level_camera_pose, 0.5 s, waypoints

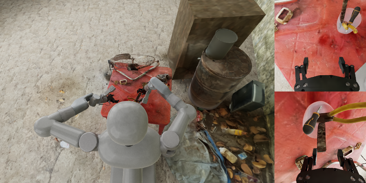R 28 1183 658, -40 90 16, -90 -42 9, 45. L -209 1147 583, 48 74 46, 69 0 -73, 69. Camera 1324, 0 87 50, 100 0 0
R507796414460590516410458509045 L448787396548574546569500427069

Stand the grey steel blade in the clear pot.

R512776413451584523423446535069 L448787396548575546569500427069
